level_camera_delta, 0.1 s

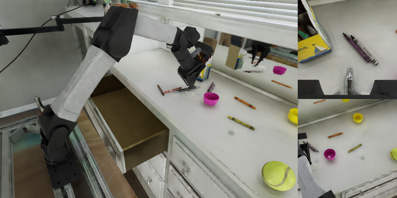R 182 379 669, 56 81 19, 33 -1 -94, 27. Camera 400, 0 56 83, 100 0 0

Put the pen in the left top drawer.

R505507498500499500501
